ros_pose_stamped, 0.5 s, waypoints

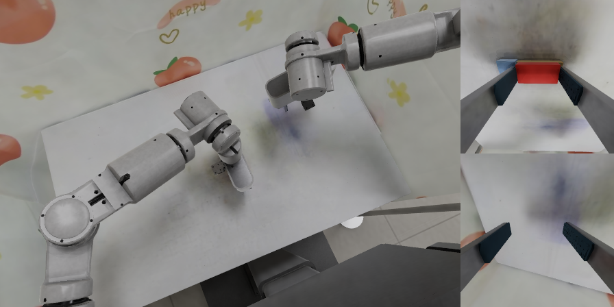R 451 -240 84, 0 -24 -97, -1 97 -24, 79. L 354 -2 33, 0 -8 -100, 100 1 0, 58. Camera 216 73 833, 22 -9 -97, -39 -92 0
right_pose: {position: {x: 0.4512, y: -0.2398, z: 0.0845}, orientation: {x: -0.006, y: 0.992, z: -0.122, w: 0.001}}
right_gripper: {position: 0.0791}
left_pose: {position: {x: 0.3540, y: -0.0024, z: 0.0327}, orientation: {x: 0.703, y: 0.710, z: -0.027, w: 0.028}}
left_gripper: {position: 0.0582}

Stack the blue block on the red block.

right_gripper: {position: 0.0789}
left_pose: {position: {x: 0.3553, y: -0.0024, z: 0.0319}, orientation: {x: 0.703, y: 0.710, z: -0.026, w: 0.028}}
left_gripper: {position: 0.0732}
